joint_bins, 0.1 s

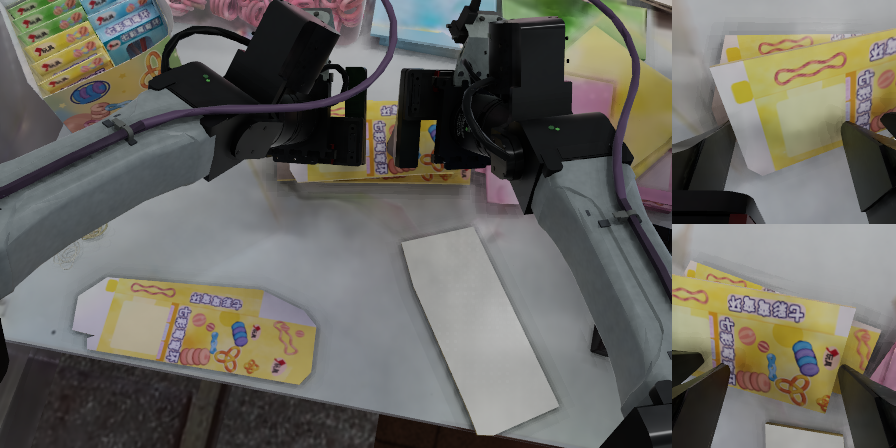R joints 24 139 123 -31 -15 8, 535 -18 84, 50 50 -71, 45 -85 -28, 87. L joints -22 124 98 -26 -5 -29, 500 104 77, 60 -14 -79, 7 -97 23, 87. Camera 157 -16 697, 37 11 -92, 28 -96 0

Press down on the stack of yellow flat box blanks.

128 128 128 128 128 128 255 128 128 129 127 128 128 255
